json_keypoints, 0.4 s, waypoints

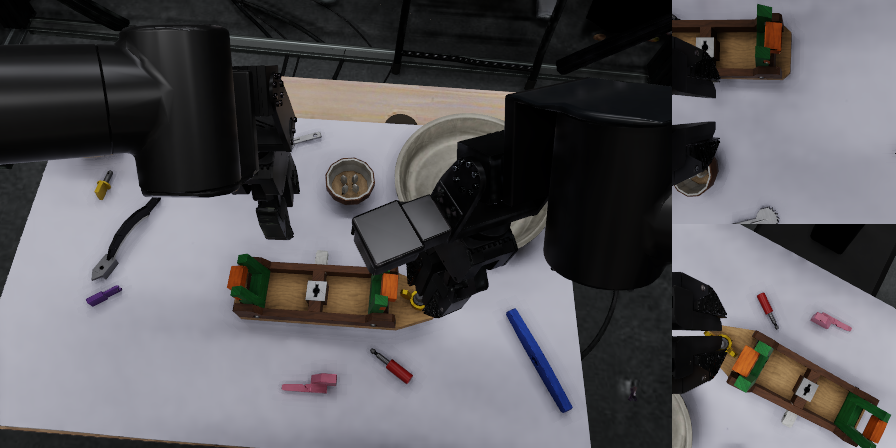R 350 -72 144, -15 14 -98, 88 47 -7, 5. L 451 107 127, 0 -14 -99, 100 -2 0, 25. Camera 155 21 759, 41 3 -91, 7 -100 0
{"right": {"points": [368.7, -88.6, 261.8, 339.3, -77.6, 145.4, 361.3, -65.9, 143.6]}, "left": {"points": [451.9, 123.7, 246.1, 473.9, 106.5, 127.3, 429.1, 107.2, 127.3]}}

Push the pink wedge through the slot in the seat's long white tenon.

{"right": {"points": [369.0, -90.1, 261.1, 340.1, -78.7, 144.6, 360.5, -67.9, 142.9]}, "left": {"points": [334.5, 125.9, 213.6, 356.2, 81.9, 101.8, 311.0, 82.6, 101.9]}}
